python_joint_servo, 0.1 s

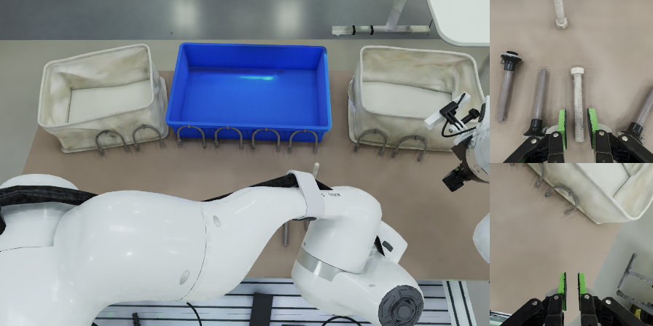R joints 29 -53 -16 -160 -40 119 3, 367 -409 190, 39 -23 -89, 47 -78 41, 16. L joints -56 24 -21 -109 54 123 -114, 277 -174 24, 58 7 -81, 10 -99 -1, 28. Camera -1 0 853, 49 3 -87, 2 -100 -2
right.servo_j([0.506, -0.931, -0.282, -2.790, -0.697, 2.084, 0.045])
right.gripper.move(0.016)
left.servo_j([-0.972, 0.420, -0.360, -1.896, 0.938, 2.151, -1.995])
left.gripper.move(0.028)

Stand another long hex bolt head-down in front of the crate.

right.gripper.move(0.017)
left.servo_j([-0.975, 0.430, -0.355, -1.892, 0.950, 2.159, -2.004])
